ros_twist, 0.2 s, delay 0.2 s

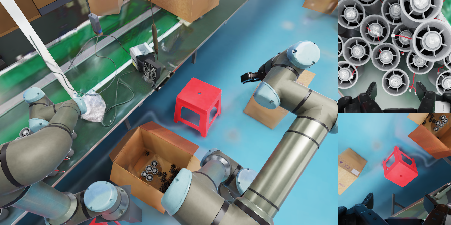R 372 -366 1150, 48 -3 -88, 1 100 -3, 88. L 387 572 819, 0 0 -100, 98 21 0, 73. Camera -157 32 1779, 54 -3 -84, -8 -100 -1

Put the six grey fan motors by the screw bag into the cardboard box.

right_twist: {linear: {x: 0.000, y: 0.000, z: 0.000}, angular: {x: 0.00, y: 0.00, z: 0.00}}
right_gripper: {position: 0.088}
left_twist: {linear: {x: 0.000, y: 0.000, z: -0.075}, angular: {x: 0.00, y: 0.00, z: 0.00}}
left_gripper: {position: 0.072}
